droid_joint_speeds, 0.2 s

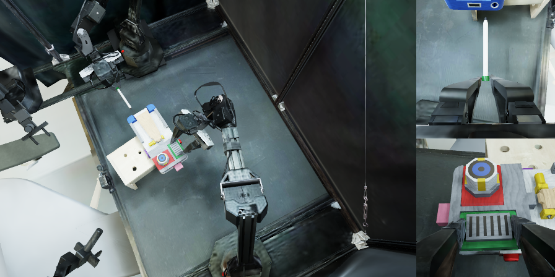R joints -20 30 -13 52 104 -119, -26 -37 174, -85 -15 -50, -16 99 -2, 43. L joints -59 -33 48 29 66 -79, -131 280 153, 8 -48 -87, -99 -16 0, 11. Camera -40 -298 1037, 13 27 -95, 90 -44 0

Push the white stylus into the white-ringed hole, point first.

[0.00, 0.00, 0.00, 0.00, 0.00, 0.00, 1.00, 0.03, 0.12, -0.04, 0.02, -0.07, -0.02, 1.00]
